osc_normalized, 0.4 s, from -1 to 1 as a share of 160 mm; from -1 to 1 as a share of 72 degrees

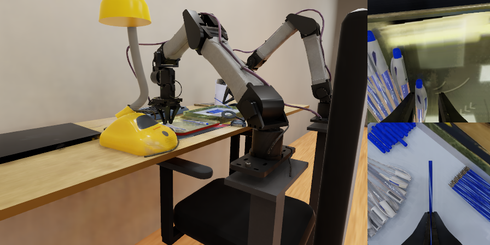R 420 -211 65, 42 47 -77, 72 -69 -3, 1. L 449 163 21, -1 2 -100, -9 -100 -2, 23. Camera -182 794 198, 64 -74 -20, -76 -66 0

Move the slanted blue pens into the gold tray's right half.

[-0.003, -0.001, -0.017, -0.003, 0.006, -0.002, 1.00, 0.001, -0.002, -0.033, 0.000, 0.000, 0.000, 0.50]
